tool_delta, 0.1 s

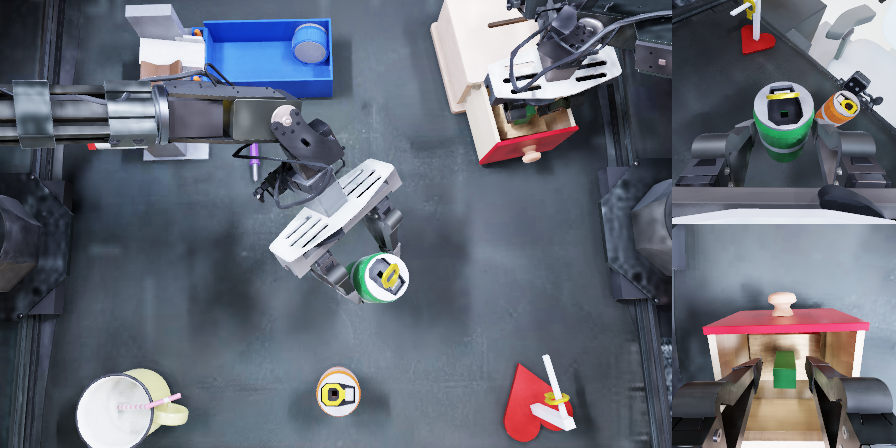R 255 665 273, 3 100 -3, -98 2 -18, 37. L 41 586 45, 40 70 -59, -70 -18 -69, 53. Camera 744, 0 98 18, 100 0 0

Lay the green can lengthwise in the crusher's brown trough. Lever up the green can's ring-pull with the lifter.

R500500500500500500501 L475490464513494493459
